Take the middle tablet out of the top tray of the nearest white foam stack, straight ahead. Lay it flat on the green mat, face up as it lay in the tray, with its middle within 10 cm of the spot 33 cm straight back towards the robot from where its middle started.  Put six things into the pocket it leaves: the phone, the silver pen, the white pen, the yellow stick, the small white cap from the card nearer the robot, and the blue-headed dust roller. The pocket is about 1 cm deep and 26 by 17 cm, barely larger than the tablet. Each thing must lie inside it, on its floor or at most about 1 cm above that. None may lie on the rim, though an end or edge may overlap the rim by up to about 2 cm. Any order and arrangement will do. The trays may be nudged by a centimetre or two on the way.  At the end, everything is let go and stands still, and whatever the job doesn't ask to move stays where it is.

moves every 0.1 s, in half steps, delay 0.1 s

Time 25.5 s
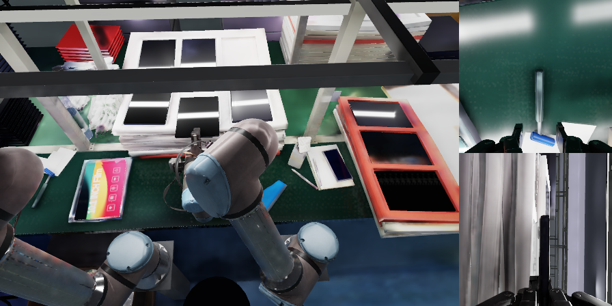C557 R475694405497513599499401513010 L314725361505588547401500512043

R479414409490496499490 L505600516
R471408380486494499490 L503582510
R464406358484494499490 L502558504
R461406344482492499490 L502540502
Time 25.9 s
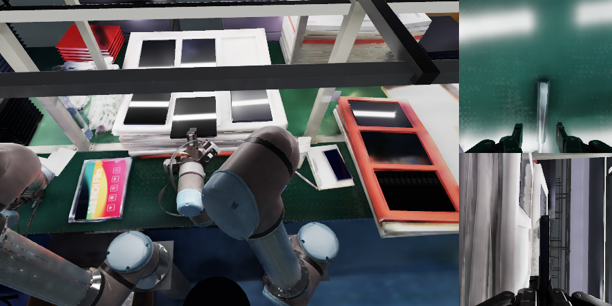C557 R473685397496516599499401516010 L314738364504588546400500509043

R461410338478492499490 L500524500500500498460
R461414336476492499490 L500516500500500498460
R461422338472492498490 L500510498500500498460
R463428340468492498490 L500506498
